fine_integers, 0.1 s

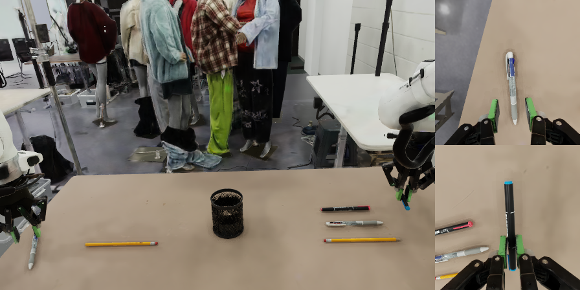R 555 -483 64, 0 3 -100, -22 -97 -3, 10. L 441 472 51, 0 0 -100, 41 -91 0, 36. Camera -140 -56 555, 90 6 -43, 4 -100 -6
55527,-48273,6369,-30876,3465,13,1024,44145,47208,5085,-30704,-6632,1,3580

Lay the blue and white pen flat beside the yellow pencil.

53881,-45384,7074,-30448,3151,-111,0,44147,47023,3475,-30705,-6666,-3,3635
